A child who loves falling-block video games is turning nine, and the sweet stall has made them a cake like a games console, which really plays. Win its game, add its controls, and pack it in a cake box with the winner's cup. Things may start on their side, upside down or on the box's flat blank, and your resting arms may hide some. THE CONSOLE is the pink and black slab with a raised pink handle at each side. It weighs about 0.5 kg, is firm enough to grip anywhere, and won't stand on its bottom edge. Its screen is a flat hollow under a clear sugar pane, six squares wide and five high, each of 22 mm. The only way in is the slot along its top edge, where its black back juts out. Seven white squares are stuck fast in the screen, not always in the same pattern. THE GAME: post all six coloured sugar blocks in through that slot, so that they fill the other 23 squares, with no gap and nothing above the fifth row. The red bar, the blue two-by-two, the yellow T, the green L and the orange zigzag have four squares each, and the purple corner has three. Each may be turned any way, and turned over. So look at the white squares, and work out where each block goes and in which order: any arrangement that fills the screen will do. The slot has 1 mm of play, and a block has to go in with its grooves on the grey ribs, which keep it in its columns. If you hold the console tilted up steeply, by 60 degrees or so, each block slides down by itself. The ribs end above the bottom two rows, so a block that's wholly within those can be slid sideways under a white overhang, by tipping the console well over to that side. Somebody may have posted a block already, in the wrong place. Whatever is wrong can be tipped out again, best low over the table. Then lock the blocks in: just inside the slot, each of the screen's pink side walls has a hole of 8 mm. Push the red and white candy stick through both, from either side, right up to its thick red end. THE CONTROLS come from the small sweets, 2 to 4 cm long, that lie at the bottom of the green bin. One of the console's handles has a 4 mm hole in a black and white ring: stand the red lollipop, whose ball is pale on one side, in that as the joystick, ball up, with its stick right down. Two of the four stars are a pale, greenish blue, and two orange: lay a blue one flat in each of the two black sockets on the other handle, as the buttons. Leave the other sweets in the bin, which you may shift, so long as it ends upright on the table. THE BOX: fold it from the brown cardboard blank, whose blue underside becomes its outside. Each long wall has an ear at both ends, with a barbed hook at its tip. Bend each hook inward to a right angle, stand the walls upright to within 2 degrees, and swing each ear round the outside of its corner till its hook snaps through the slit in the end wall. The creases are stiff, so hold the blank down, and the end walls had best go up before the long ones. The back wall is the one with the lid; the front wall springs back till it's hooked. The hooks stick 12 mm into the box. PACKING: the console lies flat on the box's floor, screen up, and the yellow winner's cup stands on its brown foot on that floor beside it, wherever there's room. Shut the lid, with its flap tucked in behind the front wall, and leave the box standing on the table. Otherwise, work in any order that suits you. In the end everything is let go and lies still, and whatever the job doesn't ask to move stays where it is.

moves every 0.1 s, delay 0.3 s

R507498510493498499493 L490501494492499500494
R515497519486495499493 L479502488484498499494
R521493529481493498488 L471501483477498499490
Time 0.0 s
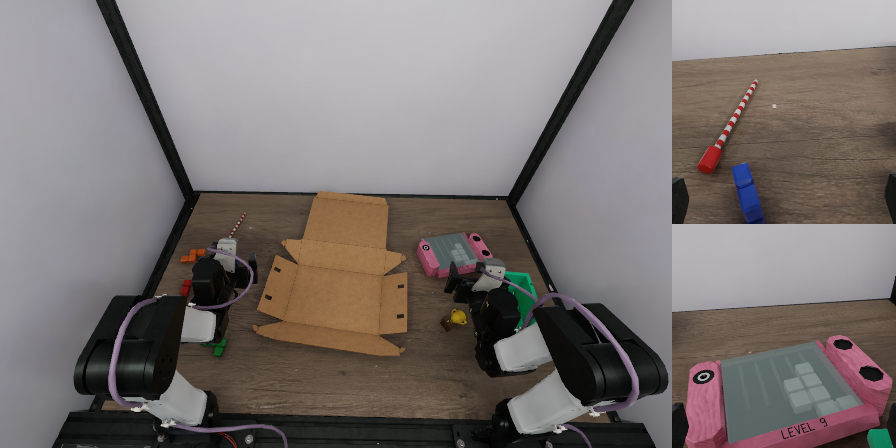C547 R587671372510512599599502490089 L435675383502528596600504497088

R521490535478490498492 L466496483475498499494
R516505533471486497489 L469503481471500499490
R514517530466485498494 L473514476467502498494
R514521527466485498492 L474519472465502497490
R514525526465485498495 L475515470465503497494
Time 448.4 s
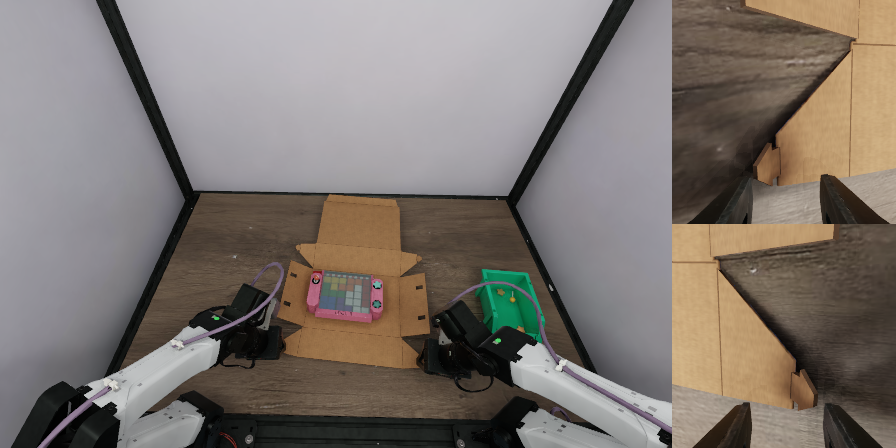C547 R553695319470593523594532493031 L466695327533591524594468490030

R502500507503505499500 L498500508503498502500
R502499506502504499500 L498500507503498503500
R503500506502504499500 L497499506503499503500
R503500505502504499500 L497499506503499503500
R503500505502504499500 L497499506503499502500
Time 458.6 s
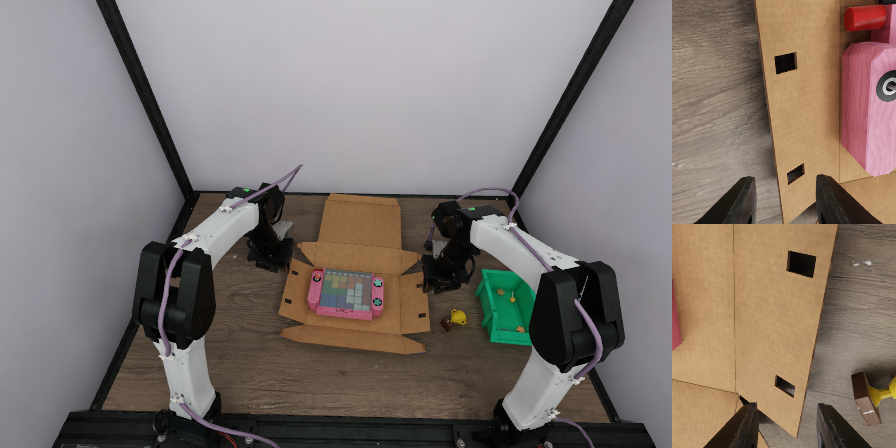C547 R560678358481598498598519500025 L467676371521598503596480481026

R508483548524502508500 L502488565524502485500
R507486548523502508500 L505496555521502489500
R506489545522502507500 L508501542518503492500
R506493542520502507500 L509504533516503495500
R506497537517503506500 L508506528513502496500
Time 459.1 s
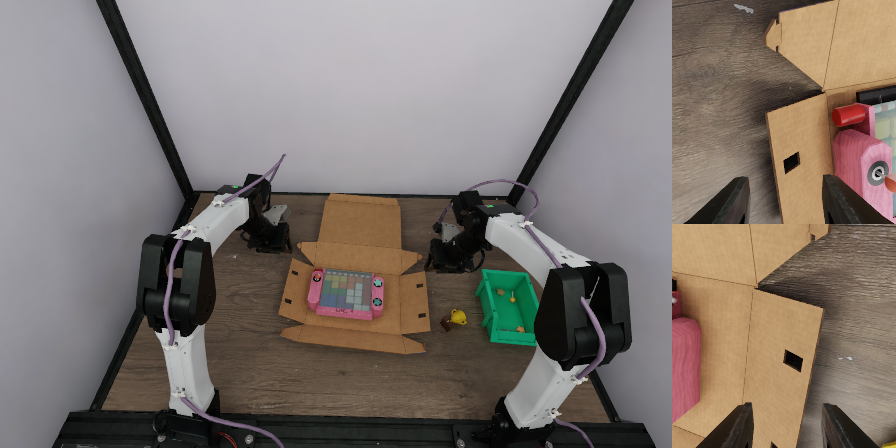C547 R563675372470593518595530505030 L467676387537591518592467478032

R504504529512503504500 L506506522511502498500
R501508522509503502500 L504504518509501498500
R500510516507503501500 L502501515509501498500
R500510513506503500500 L502499514509501498500
R500509513506503500500 L502499513508501499500
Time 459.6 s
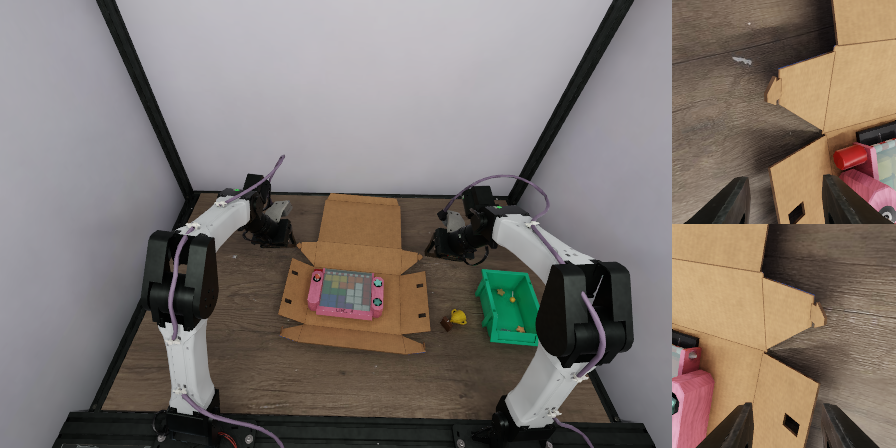C547 R564674383462587532592537510030 L468679393541588524590465475032

R500508513506503500500 L502497514508501499500
R500509512505503500500 L501497514508501499500
R500507511505503499500 L501497514508501499500
R501504510505504499500 L501497514508501499500
R501502509505504499500 L501497514508501499500
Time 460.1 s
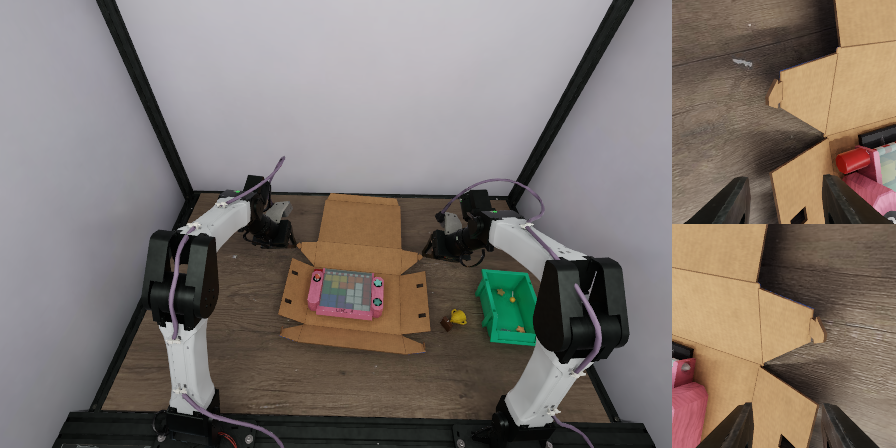C547 R563677385461585534592538512030 L469680393541588524590464475032

R503501508504504499500 L501497514508501499500
R503501508504504499500 L502497513508501499500
R503500508504504499500 L502498510507501499500
R502500508504504499500 L501499508505501499500
R502500508504504499500 L500498506504500499500
